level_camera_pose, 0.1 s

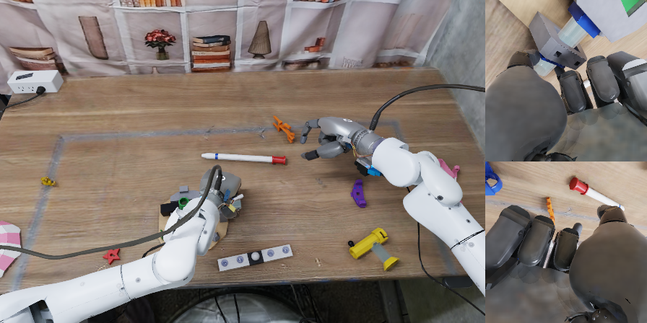R 157 740 553, -50 87 5, -9 0 -100, 32, tips -48 -143 233, -47 -184 234, -14 -138 140, 5 -143 133, 21 -150 124. L -23 845 446, -1 100 3, -12 -3 99, 22, tips -64 152 219, -64 184 220, -32 150 130, -10 154 129, 2 168 110. Camera 875, 0 82 57, 100 0 0
R539685388450587505491500400032t500500500i500500500m500500500r500500500l500500500 L494711362499600503488497599022t500500500i500500500m500500500r500500500l500500500

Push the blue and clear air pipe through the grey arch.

R539685388450587505491500400035t500499500i500501500 L493711361499600503489497599013
